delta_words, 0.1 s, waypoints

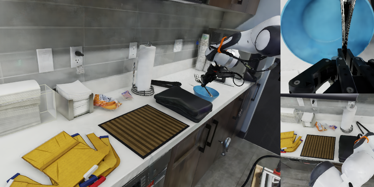R 475 426 1201, -18 94 30, -89 -2 -46, 10. Camera 538, 4 41 91, 99 -11 0

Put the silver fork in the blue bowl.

R right 7 down 24 away 37 tipaway 4 ccw 1 tipleft 1 close 10
